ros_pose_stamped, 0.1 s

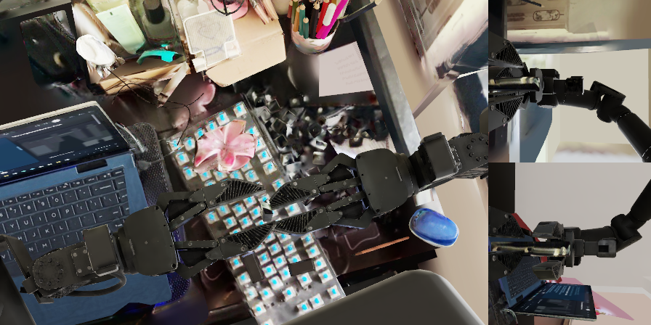R 244 -26 171, 0 100 0, 100 0 0, 17. L 247 -10 210, -1 -100 0, -100 1 -1, 38. Camera 160 40 1065, 17 -5 -98, -31 -95 0
right_pose: {position: {x: 0.2440, y: -0.0260, z: 0.1712}, orientation: {x: -0.502, y: -0.500, z: -0.499, w: 0.499}}
right_gripper: {position: 0.0171}
left_pose: {position: {x: 0.2465, y: -0.0104, z: 0.2100}, orientation: {x: 0.497, y: -0.504, z: 0.499, w: 0.500}}
left_gripper: {position: 0.0383}

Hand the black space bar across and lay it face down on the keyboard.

right_pose: {position: {x: 0.2442, y: -0.0260, z: 0.1713}, orientation: {x: -0.502, y: -0.500, z: -0.499, w: 0.499}}
right_gripper: {position: 0.0000}
left_pose: {position: {x: 0.2461, y: -0.0106, z: 0.2099}, orientation: {x: 0.498, y: -0.504, z: 0.499, w: 0.499}}
left_gripper: {position: 0.0327}
